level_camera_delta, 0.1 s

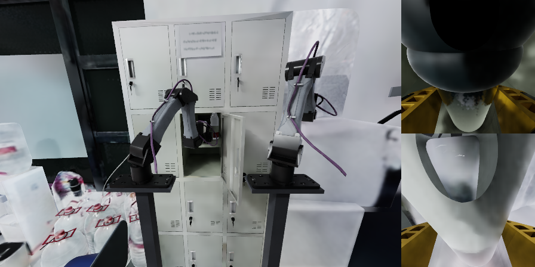R 584 79 812, 35 3 93, 93 -3 -35, 92. L 20 218 891, 22 4 97, 98 1 -22, 74. Camera 274, -1 23 97, 100 3 0

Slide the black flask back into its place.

R501462501510500490501 L454484508501475499489
